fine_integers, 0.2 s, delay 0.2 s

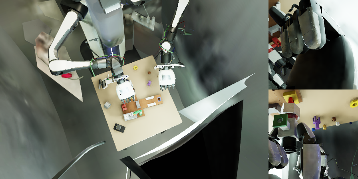R 412 -8 105, 12 73 -67, -99 17 1, 30, tips 43 101 66, 46 45 72, 22 75 5, 35 74 -9, 46 75 -28. L 424 193 99, -13 -44 -89, 95 -30 0, 37, tips 38 -105 73, 39 -41 76, 22 -73 14, 36 -74 -2, 51 -73 -16. Camera 766 -135 1452, -26 10 -96, 37 93 0
41194,-846,10542,-15506,18516,7028,3028,4328,10113,6592,4575,4485,7215,2180,7459,518,3506,7444,-877,4619,7462,-2812,42440,19296,9851,22579,16609,-5468,3746,3827,-10485,7340,3933,-4147,7551,2198,-7319,1380,3553,-7398,-182,5050,-7315,-1603

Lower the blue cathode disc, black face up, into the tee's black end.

41193,-839,9317,-15541,18526,7025,1527,4311,10140,6605,4575,4483,7216,2180,7459,518,3506,7444,-877,4619,7462,-2812,42439,19296,9878,22580,16598,-5496,3426,3823,-10516,7347,3933,-4130,7555,2196,-7319,1377,3552,-7398,-183,5050,-7315,-1603
